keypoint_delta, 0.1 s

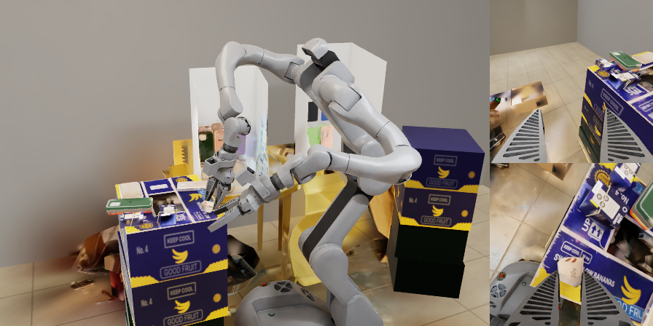R -131 762 1625, -30 95 7, -69 -27 67, 39. L -100 694 1351, -81 58 6, 8 0 100, 107. Base. Camera 815, 0 34 94, 100 0 0

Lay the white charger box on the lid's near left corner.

R501500499499499503505502497 L500500500501500505500500496 B500500500
